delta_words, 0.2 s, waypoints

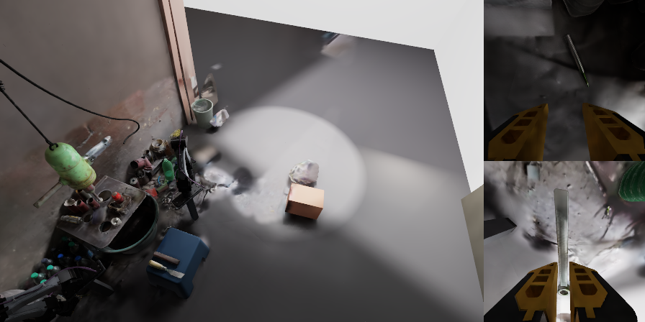R -397 1582 1046, 2 100 -5, -17 6 98, 11. L -1008 1654 220, -13 97 19, 30 -15 94, 43. Camera 1418, 0 78 63, 100 0 0

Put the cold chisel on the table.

R right 0 tipaway 0 close 11 L left 5 down 7 near 1 tipaway 1 tipleft 3 close 1
